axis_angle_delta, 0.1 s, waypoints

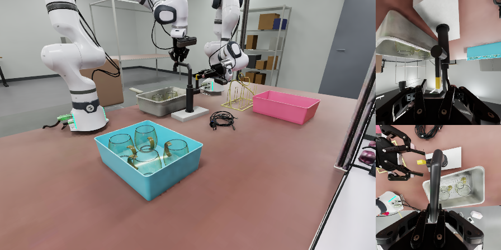R 77 22 293, -23 17 -96, -17 -98 -13, 27. L 201 52 229, -41 -88 -23, 91 -42 2, 54. Camera 990 -823 429, -64 65 -40, 71 70 1

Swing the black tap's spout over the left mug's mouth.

right position: -0.8 -1.3 -1.4; rotation: -0.58 -0.15 0.80 2.3; gripper: 2.8
left position: 0.3 -0.5 -0.3; rotation: -0.76 -0.63 0.16 0.8; gripper: 5.4
